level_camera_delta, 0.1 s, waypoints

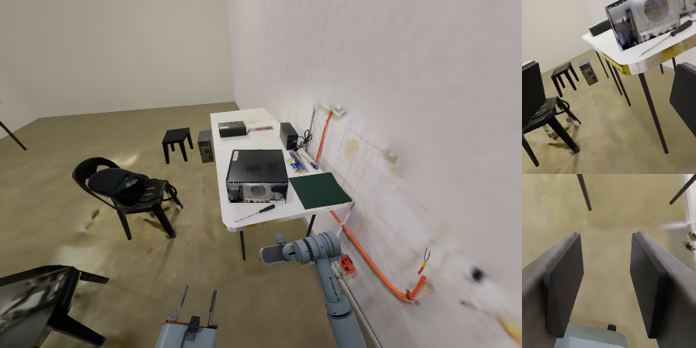R 67 652 343, -8 88 47, 98 0 18, 31. L -201 683 212, 0 8 100, 92 39 -3, 88. Base. Head 0 38. Camera 808, 0 63 78, 100 0 0

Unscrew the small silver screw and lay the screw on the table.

R425436525501496500490 L570461470506476514500 B500500501
